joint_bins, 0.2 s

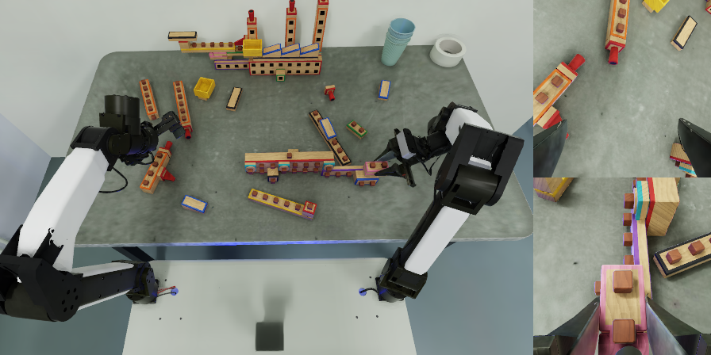R joints -22 112 78 -75 -42 -121, 312 -309 69, 0 71 -71, 100 1 1, 31. L joints -7 70 62 -42 2 -35, 336 255 185, 60 -12 -79, 34 -86 38, 86. Camera -125 -9 823, 48 1 -88, -1 -100 -1

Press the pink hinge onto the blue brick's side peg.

128 129 127 130 128 128 0 128 128 128 128 128 128 249
